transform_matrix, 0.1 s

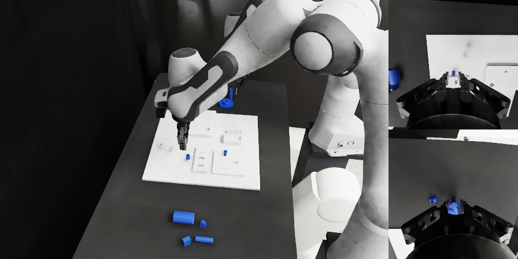R 373 -469 47, 0 1 -100, -100 -3 0, 32. L 507 -64 94, 2 0 -100, 4 -100 1, 27. Camera 345 798 880, 11 -76 -64, -99 -15 0
right matrix: 0.032 -0.999 -0.005 0.373 -0.999 -0.032 0.008 -0.469 -0.008 0.005 -1.000 0.047; gripper: 0.032
left matrix: 0.999 0.042 0.020 0.507 0.042 -0.999 -0.004 -0.064 0.020 0.005 -1.000 0.094; gripper: 0.027

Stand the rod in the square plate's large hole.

right matrix: 0.035 -0.999 -0.004 0.375 -0.999 -0.035 0.005 -0.471 -0.005 0.004 -1.000 0.045
left matrix: 0.993 0.118 -0.003 0.488 0.118 -0.993 -0.005 -0.022 -0.003 0.005 -1.000 0.122
